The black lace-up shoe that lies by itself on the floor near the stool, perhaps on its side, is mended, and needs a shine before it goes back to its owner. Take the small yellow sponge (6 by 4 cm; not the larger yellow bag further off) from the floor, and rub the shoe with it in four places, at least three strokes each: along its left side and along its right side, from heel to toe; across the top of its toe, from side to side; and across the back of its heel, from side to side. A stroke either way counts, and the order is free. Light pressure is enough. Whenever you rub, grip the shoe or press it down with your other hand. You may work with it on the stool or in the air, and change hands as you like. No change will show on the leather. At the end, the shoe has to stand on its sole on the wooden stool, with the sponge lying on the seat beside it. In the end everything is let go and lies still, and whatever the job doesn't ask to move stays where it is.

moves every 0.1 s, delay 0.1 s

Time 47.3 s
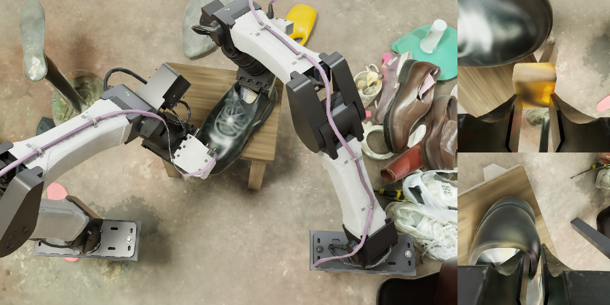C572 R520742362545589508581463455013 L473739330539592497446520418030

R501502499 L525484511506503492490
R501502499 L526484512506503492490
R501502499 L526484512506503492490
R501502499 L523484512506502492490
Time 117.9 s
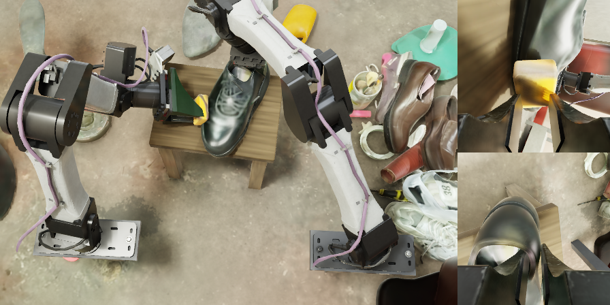C572 R516742377540589519589467468014 L484743353593536509536407499030

R485502491498497502490 L510482534499509493490
R485502491498497502490 L512481542502510493490
R484502491498497503490 L517479553508510493490
R483502490498497503490 L520480558514509494490
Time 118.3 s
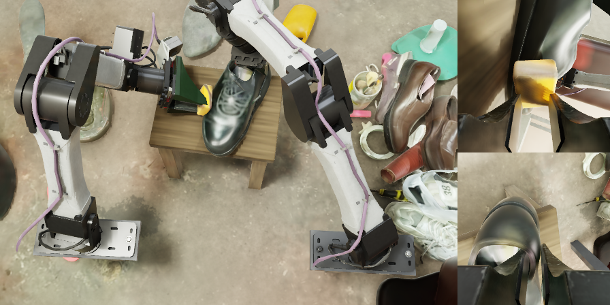C572 R517742377541589519588466468014 L486742361595531497531405508030

R482502489497497503490 L519484550512509495490
R482502490497497503490 L511489524504507497490
R482502490498497503490 L507491510497506497490
R482502489498497503490 L506490507495506496490
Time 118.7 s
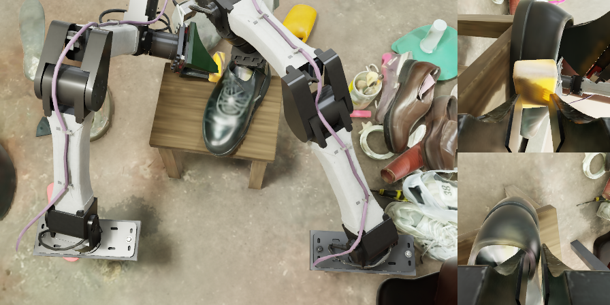C572 R517742377541589519588466468014 L492742375595531495530405492030

R482502490498497503490 L507489511495505496490
R482502490498497503490 L507487509496505495490
R482502490498497503490 L506485505496505495490
R482502490498497503490 L506484504496505494490
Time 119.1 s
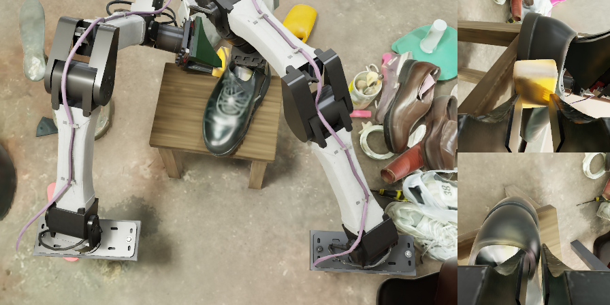C572 R517742377541589519588466468014 L494744380595531492531405492030

R483502490498497503490 L506483503496505494490
R482502490498497503490 L505482502495505494490
R482502490498497503490 L505481501495505494490
R482502490498497503490 L503480500495504494490
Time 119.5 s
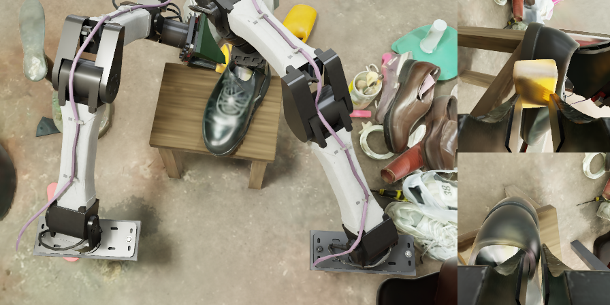C572 R517742377541589519588466468014 L496745383594532489531405490030

R483502490498497503490 L501479498495503493490
R482502490498497503490 L500479496494502493490
R482502489498497503490 L500479496495502493490
R482502490498497503490 L500479496495502493490
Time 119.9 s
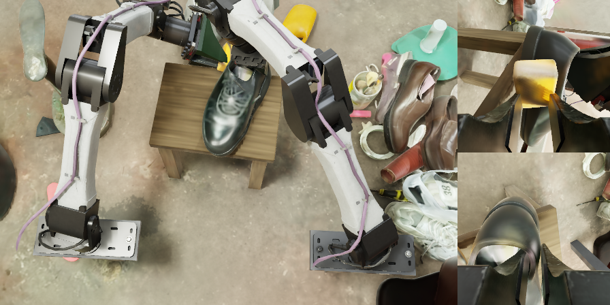C572 R517742377541589519588466468014 L496745383594532488531405490030

R482502490498497503490 L500479496495502493490
R482502490498497503490 L500479496495502493490
R482502490498497503490 L500480497495502493490
R482502490498497503490 L500481497496502493490
R482502490498497503490 L500483497496502493490
